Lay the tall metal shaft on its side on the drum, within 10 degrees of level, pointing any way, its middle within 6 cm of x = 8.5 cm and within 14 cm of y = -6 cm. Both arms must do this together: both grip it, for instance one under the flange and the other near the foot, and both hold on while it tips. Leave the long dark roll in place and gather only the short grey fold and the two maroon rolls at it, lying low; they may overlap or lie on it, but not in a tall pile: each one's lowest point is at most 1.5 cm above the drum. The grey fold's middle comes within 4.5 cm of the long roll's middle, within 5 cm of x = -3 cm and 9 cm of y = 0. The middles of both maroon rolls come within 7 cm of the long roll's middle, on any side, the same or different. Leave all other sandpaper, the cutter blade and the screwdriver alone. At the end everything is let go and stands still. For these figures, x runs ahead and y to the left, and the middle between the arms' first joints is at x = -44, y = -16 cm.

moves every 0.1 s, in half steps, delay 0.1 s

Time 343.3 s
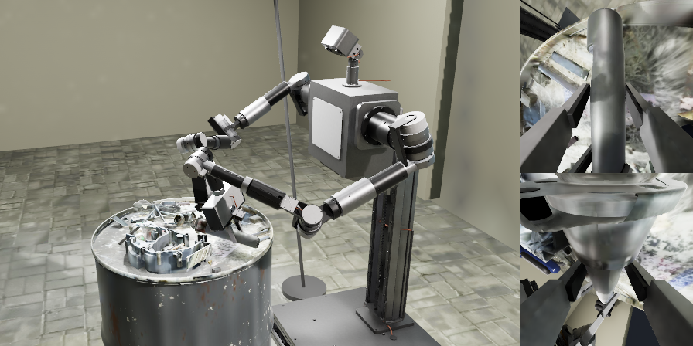C520 R468686648517584449530545584038e475647770 L486688640531594515459527413036e539651599

R500508500 L502506501499500497490
R500508500500502496490 L502506501
R498506499 L500504500499500497490
R498504499 L501504498
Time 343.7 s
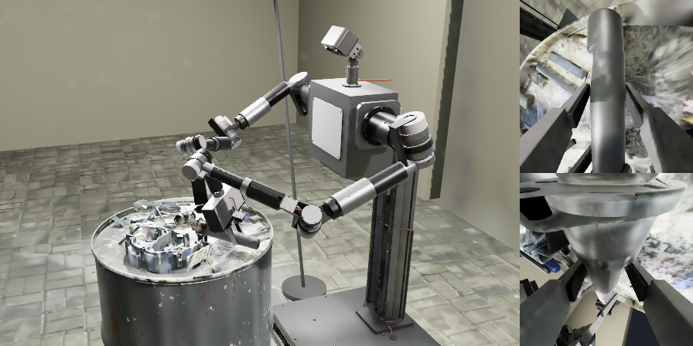C520 R468688648519583448530545584038e475648770 L486690640532593515460527412036e539652600

R500504500 L503504499499500497490
R500504500 L503504499
R500504500499500497490e494492504 L500504500501500498490
R500502500e492492505
